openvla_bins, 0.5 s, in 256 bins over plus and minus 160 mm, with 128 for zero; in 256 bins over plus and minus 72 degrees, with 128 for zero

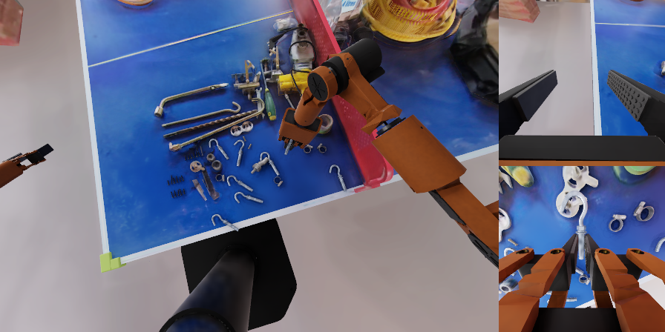R 125 -66 626, 4 19 98, 93 35 -11, 9. L -602 -40 561, -16 -50 85, 95 -32 -1, 72. Base. Camera 651, -5 -23 -97

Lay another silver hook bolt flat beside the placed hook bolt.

212 200 99 124 117 71 20 128 128 128 128 128 128 253 128 128 128
